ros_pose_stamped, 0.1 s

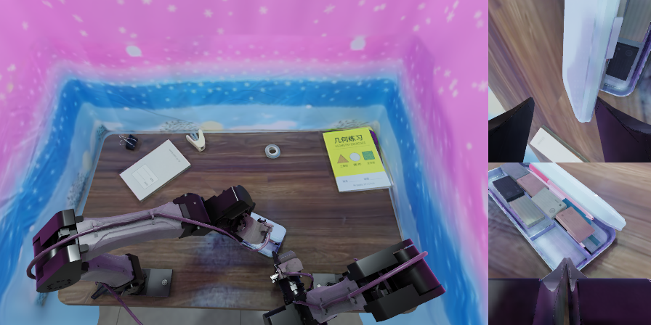R 84 -94 29, 90 40 -18, 41 -91 5, 0. L 195 34 100, 35 -38 -85, -82 32 -48, 62. Camera -90 -18 891, 49 2 -87, 3 -100 -1
right_pose: {position: {x: 0.0838, y: -0.0941, z: 0.0294}, orientation: {x: -0.748, y: -0.177, z: -0.628, w: 0.117}}
right_gripper: {position: 0.0000}
left_pose: {position: {x: 0.1954, y: 0.0340, z: 0.0998}, orientation: {x: -0.521, y: 0.810, z: -0.266, w: 0.047}}
left_gripper: {position: 0.0619}

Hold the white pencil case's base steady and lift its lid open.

right_pose: {position: {x: 0.0809, y: -0.0949, z: 0.0229}, orientation: {x: -0.760, y: -0.180, z: -0.614, w: 0.113}}
left_pose: {position: {x: 0.2057, y: 0.0235, z: 0.1037}, orientation: {x: -0.533, y: 0.819, z: -0.211, w: 0.017}}
left_gripper: {position: 0.0614}
